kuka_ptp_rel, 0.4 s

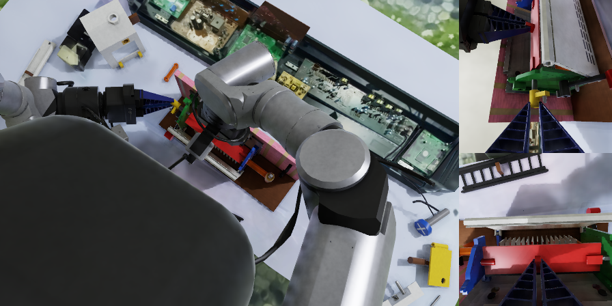R joints -86 -9 97 -59 84 -62 -17, 299 57 119, -23 2 -97, 8 100 0, 8. L joints -26 46 -96 -46 -130 70 -22, 305 200 104, 58 -79 -22, -33 2 -95, 14. Camera 145 -71 989, 15 10 -98, 54 -84 0

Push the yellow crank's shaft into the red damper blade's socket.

R: GRIP(0.0)
L: PTP_REL {A1 -0.15, A2 0.43, A3 0.25, A4 -2.45, A5 0.35, A6 -1.50, A7 1.43}
L: GRIP(0.0)
